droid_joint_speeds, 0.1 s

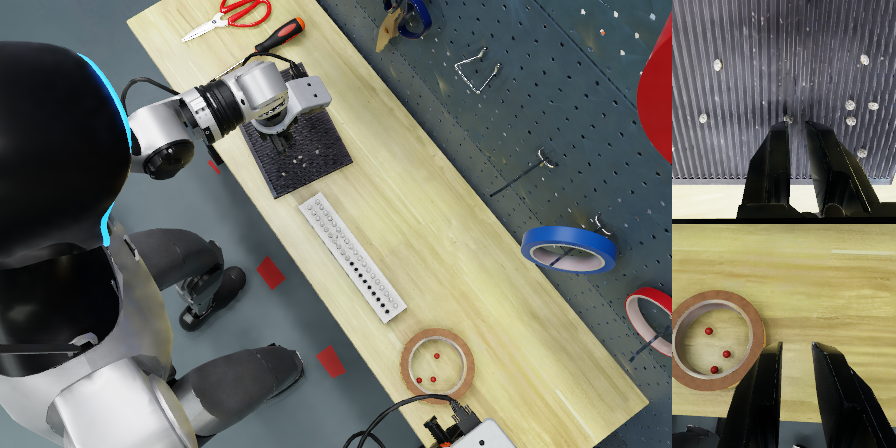R joints -6 -36 -20 9 16 36 33, 264 -324 102, 70 7 -71, 10 -99 -1, 17. L joints -50 10 8 35 23 79 -27, 278 178 24, 10 -1 -99, -7 -100 1, 11. Camera 144 -193 873, 15 23 -96, 85 -53 0

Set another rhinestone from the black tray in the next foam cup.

[0.00, 0.00, 0.00, 0.00, 0.00, 0.00, 0.00, 0.80, 0.01, -0.01, -0.01, -0.03, 0.00, 0.04, -0.01, 0.88]
